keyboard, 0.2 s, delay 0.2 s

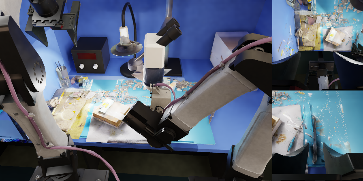R 59 529 449, 10 50 86, 99 0 -11, 36. L -233 239 536, 4 87 49, 100 -1 -6, 87. Camera 548, -2 63 77, 100 3 0

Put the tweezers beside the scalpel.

R> f1 x20
